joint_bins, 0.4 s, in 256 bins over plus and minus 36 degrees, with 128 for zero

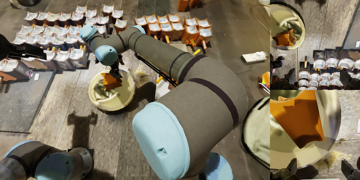R joints 123 -59 80 -101 -109 134, 507 80 132, 3 -36 -93, 99 -13 8, 88. L joints 73 -126 113 -103 -83 -15, 371 369 422, 46 0 -89, -2 100 -1, 88. Camera 78 4 770, 42 0 -91, 0 -100 0

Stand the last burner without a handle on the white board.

143 137 121 129 115 94 255 128 128 128 128 128 128 255
